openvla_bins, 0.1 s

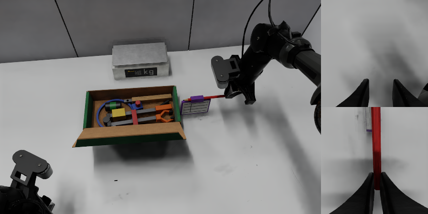R 193 -38 728, -21 51 84, -15 -86 48, 7. L -258 219 579, 10 36 93, 91 35 -23, 24. Camera 677, 0 -55 -84

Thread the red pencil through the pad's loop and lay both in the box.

128 129 127 127 131 131 0 128 128 128 128 128 128 63
